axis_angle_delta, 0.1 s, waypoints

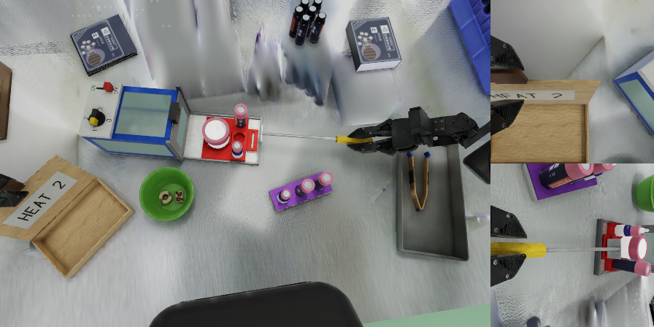R 438 -322 82, 15 74 -65, 99 -14 7, 20. L 318 519 197, 14 -2 -99, -69 -72 -8, 38. Camera 176 -2 830, 27 -1 -96, -5 -100 0

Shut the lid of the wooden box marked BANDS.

right position: 0.0 0.0 0.0; rotation: 0.12 0.75 0.65 0.1; gripper: 0.1
left position: -3.4 -3.4 0.1; rotation: 0.58 -0.81 -0.12 3.5; gripper: 3.8
